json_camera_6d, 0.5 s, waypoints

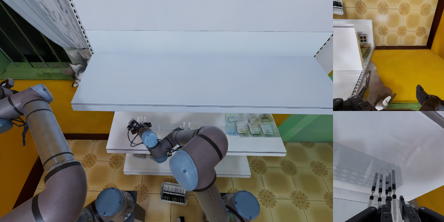R -182 96 1151, -33 -16 93, -89 37 -26, 19. L -628 -32 847, 2 11 99, -100 -3 2, 88. Camera 1656, -2 -57 -82
{"right": {"position": [-0.182, 0.096, 1.151], "rotation": [0.298, 0.917, 0.265, -0.894, 0.366, -0.259], "gripper": 0.019}, "left": {"position": [-0.628, -0.032, 0.847], "rotation": [-0.028, 0.993, -0.111, -0.999, -0.026, 0.021], "gripper": 0.088}}

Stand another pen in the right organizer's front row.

{"right": {"position": [-0.182, 0.060, 1.104], "rotation": [0.294, 0.917, 0.268, -0.894, 0.364, -0.262], "gripper": 0.000}, "left": {"position": [-0.628, -0.032, 0.847], "rotation": [-0.028, 0.993, -0.111, -0.999, -0.026, 0.021], "gripper": 0.088}}
